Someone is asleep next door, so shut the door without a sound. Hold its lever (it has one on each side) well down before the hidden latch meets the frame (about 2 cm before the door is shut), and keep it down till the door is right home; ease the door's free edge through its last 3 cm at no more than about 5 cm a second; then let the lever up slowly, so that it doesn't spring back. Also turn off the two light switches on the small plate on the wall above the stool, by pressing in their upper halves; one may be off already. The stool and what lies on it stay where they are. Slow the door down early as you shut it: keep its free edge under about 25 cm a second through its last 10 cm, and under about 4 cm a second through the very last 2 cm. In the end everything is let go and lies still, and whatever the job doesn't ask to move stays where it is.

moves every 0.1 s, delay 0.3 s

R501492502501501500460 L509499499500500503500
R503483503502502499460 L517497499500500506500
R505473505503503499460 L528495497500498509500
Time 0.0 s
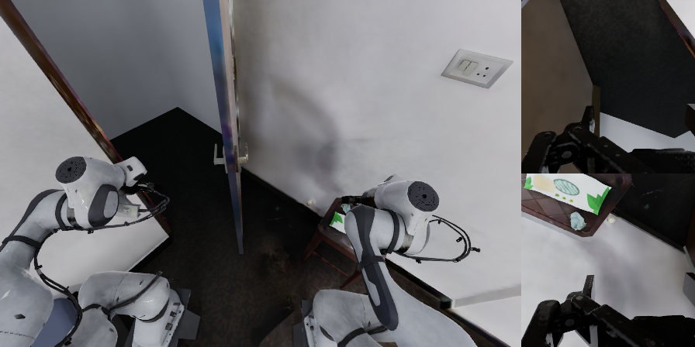C550 R599670355506587549400502508087e570629206 L397673369502589546400498509088e396630219

R507469506503504498460 L532495496499498510500
R506476505502503499460 L526496497499499509500
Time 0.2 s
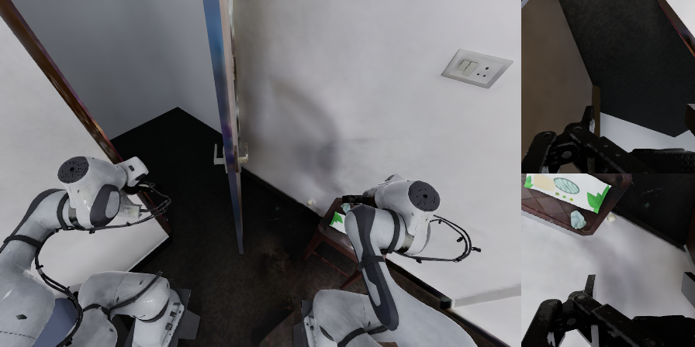C550 R599667356506586551400502509075e570629206 L400673369499588547401494509088e397630219

R506477506502503499460 L525495498499499509500
R507473507503503499461 L528495499500499510500
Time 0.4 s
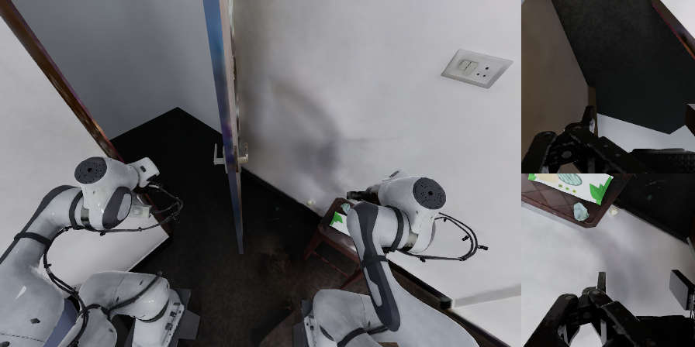C550 R600662356508585553401503511061e569629206 L405672368494588547401489508088e398630219

R508466509504504498470 L536494497500498511500
R505479505502503499480 L523496498499498507500
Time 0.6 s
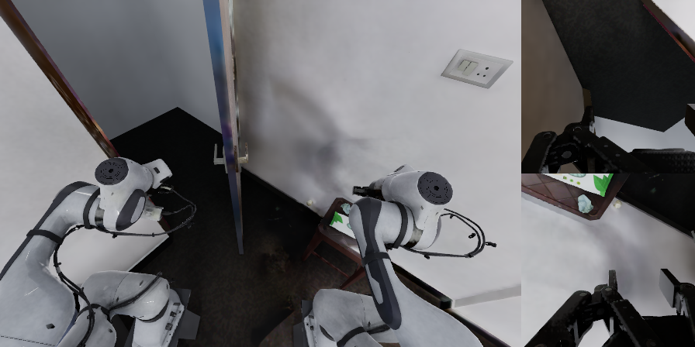C550 R602656358510583554401503513038e568627208 L411671368487588546402481508088e400630219

R506481506502503499489 L521496499499499507500
R508475508503504499500 L527495499499499509500
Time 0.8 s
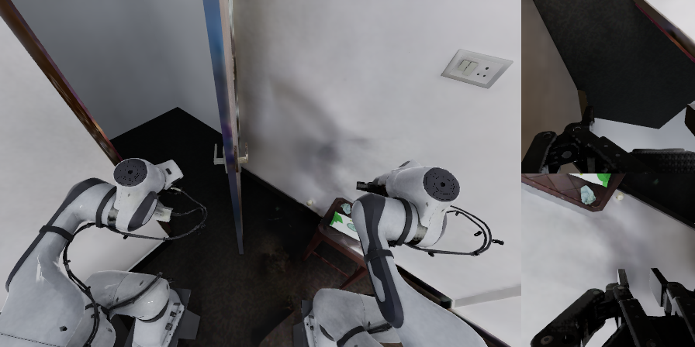C550 R603651359512582556401503515024e568627209 L417670367481586547404475507088e402629220

R510466511504504498500 L537494497500498512500
R505479507501503499500 L523495498499499508500
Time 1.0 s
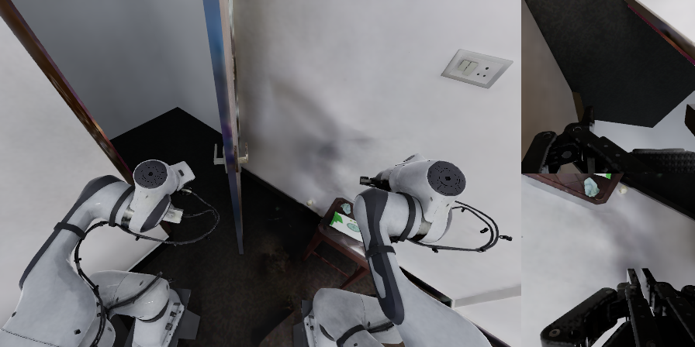C550 R605646360514580558402504518008e567625210 L423669366475585546405469507088e404628221

R506481507502503499500 L520496500499499507500
R508475509503504498500 L526496499499499509500
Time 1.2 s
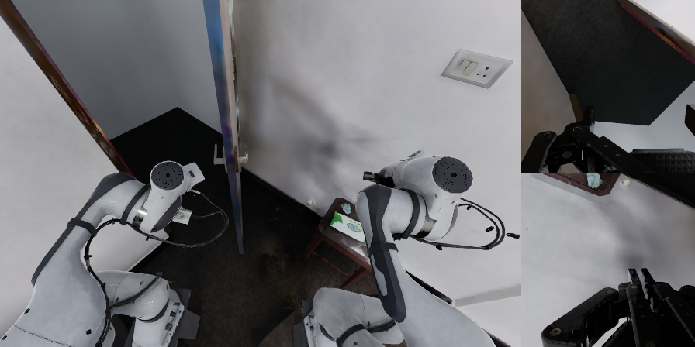C550 R607638362516578560402504521008e567624212 L431668365467582547408460506088e406626223

R511467511504504498500 L538494497500498512500
R507480508502503499500 L523494499500498508500
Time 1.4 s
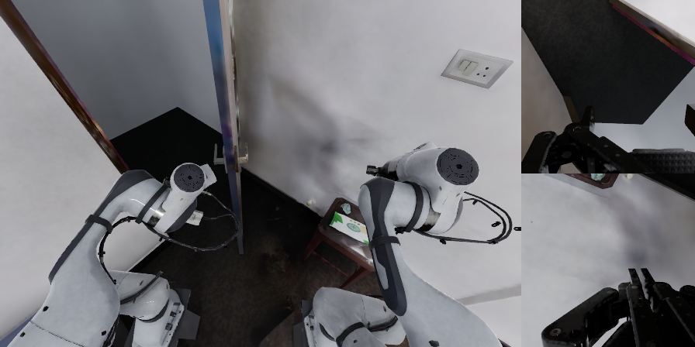C550 R608635363518578561403504523008e566622214 L434667365464581546410457506088e409624225

R508481508502503499500 L520495500499499507500
R509476510503504499500 L526495498499499509500
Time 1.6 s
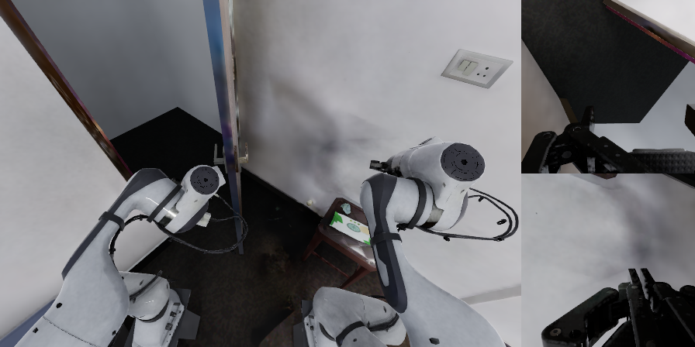C550 R610628366521575563404505526008e566621216 L442666363456577546414449505088e412622227

R512468514504504498500 L538494497500498512500
R508480510502503499500 L524495500500498508500
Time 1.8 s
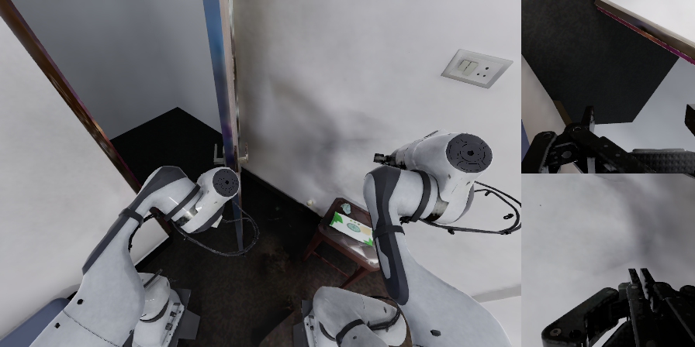C550 R611626367522574563404505527008e565619217 L445665363454576546416446504088e415621229

R508482510503503499500 L521495500499499507500
R509476511504504499500 L526494498499499509500
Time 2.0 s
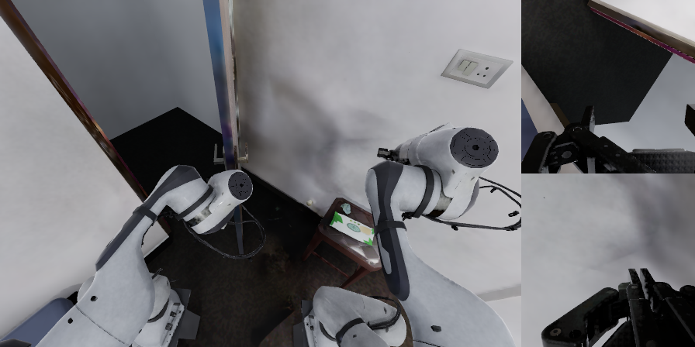C550 R614618369525572565405506530008e565617220 L453664362446571546422438504088e419619233

R513469515504505498500 L538493496500499512500
R509481511502503499500 L524496500500498508500
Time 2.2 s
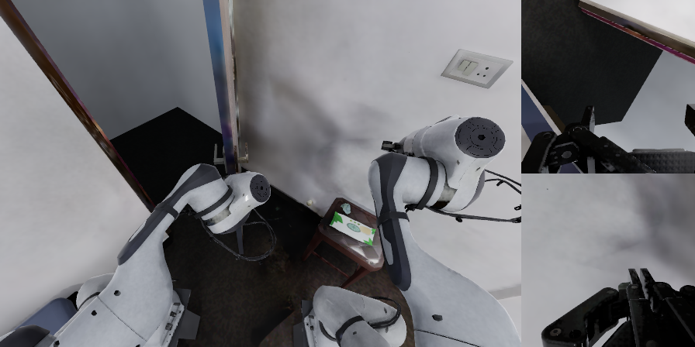C550 R615615371526570566406505532008e565616223 L456663362443569545424435504088e423618236

R509482511502503499500 L522496501500498507500
R511478512504504499500 L527494499499499509500
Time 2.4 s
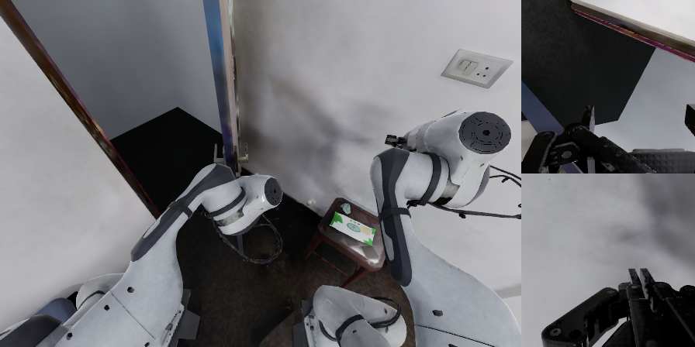C550 R618608374530568567407505536008e565614225 L465662360437563545430428503088e427617240

R514470517505504498500 L539493496499499512500
R509483513502503499500 L524495499500498508500
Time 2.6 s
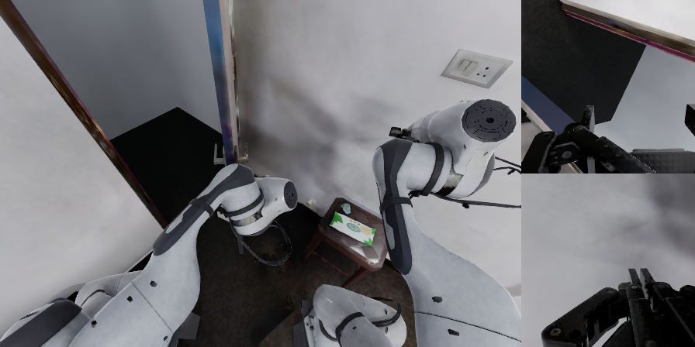C550 R619606375531567568407505537008e565613228 L468661361434560545433425502088e431616244

R509483512502503499500 L523496503500499507500
R512477513504504498500 L528494504499499509500
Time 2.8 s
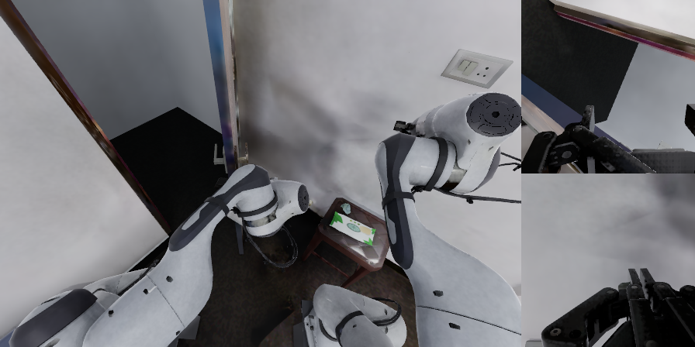C550 R623599379534564569409505540008e565611231 L476660359429554544440420503088e436616248

R516471518505505498500 L537492504499498512500
R511484513502503499500 L524495504500498508500
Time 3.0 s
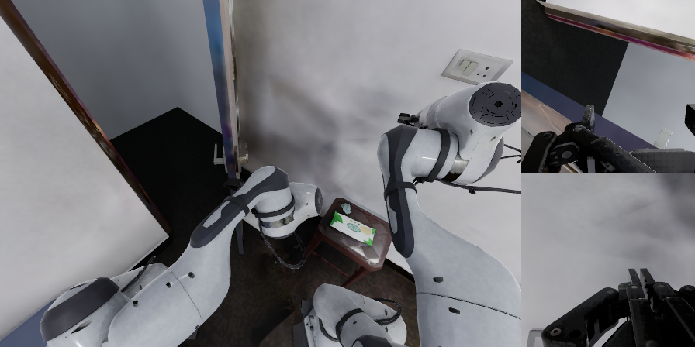C550 R624597381535563569409505542008e566610234 L479659360426551544444417502088e442617252

R510484513502503499500 L520496510500499508500
R512479514504504499500 L522494515499500509500
